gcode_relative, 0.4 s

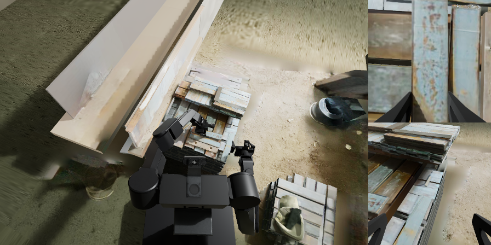R 378 -324 109, 94 -1 -35, -1 -100 -1, 99. L 486 -105 35, -12 -45 -89, -96 28 -1, 42. Camera -163 41 1288, 50 1 -86, 2 -100 1

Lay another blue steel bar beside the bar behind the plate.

T2 G91 G1 X-3.2 Y-1.8 Z-9.4 A0.1 B-0.2 C-1.9 S27.1
